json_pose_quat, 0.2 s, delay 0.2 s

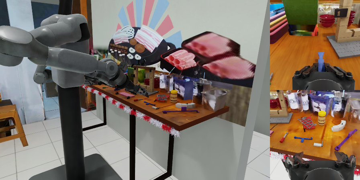R 297 -347 114, 79 19 -58, 24 -97 2, 89. L 466 210 19, 87 4 -50, 5 -100 0, 16. Camera -308 -1114 399, 57 78 -25, 81 -58 1
{"right": {"position": [0.297, -0.347, 0.114], "rotation": [0.047, -0.882, -0.112, -0.455], "gripper": 0.089}, "left": {"position": [0.466, 0.210, 0.019], "rotation": [0.011, -0.865, -0.022, -0.502], "gripper": 0.016}}

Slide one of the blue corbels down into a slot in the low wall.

{"left": {"position": [0.465, 0.210, 0.036], "gripper": 0.002}}
